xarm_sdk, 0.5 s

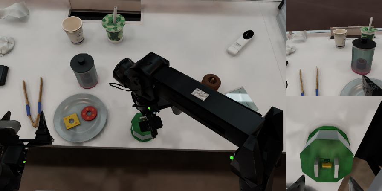R 267 -21 107, -1 -1 -100, -97 -25 1, 51. L 245 307 163, 100 2 -4, 2 -100 -1, 88. Camera 8 -6 737, 47 -1 -88, 1 -100 2
right.set_servo_cartesian([266.9, -20.6, 107.0, 179.2, -0.4, -75.5])
right.set_gripper_position(490)
left.set_servo_cartesian([244.6, 307.2, 162.8, -162.3, -87.3, -16.4])
left.set_gripper_position(850)

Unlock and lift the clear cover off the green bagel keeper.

right.set_servo_cartesian([268.1, -18.5, 88.4, 179.8, 0.0, -75.2])
right.set_gripper_position(482)
